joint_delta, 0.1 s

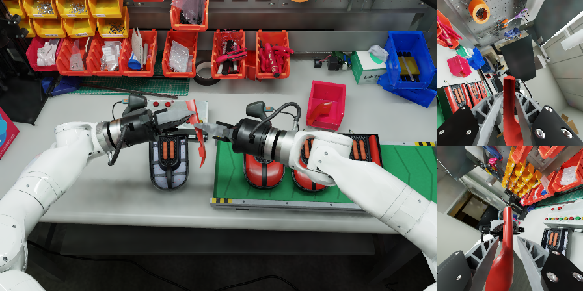R joints -1 -32 3 -104 142 21 6, 504 42 274, 39 91 -9, 49 -30 -82, 32. L joints -9 -42 27 -65 -136 40 -68, 534 65 284, 12 -97 19, -46 11 88, 19. Camera -9 -12 965, 56 2 -83, -2 -100 -4

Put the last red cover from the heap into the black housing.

R500500500500500499499497 L500500500500500500500485
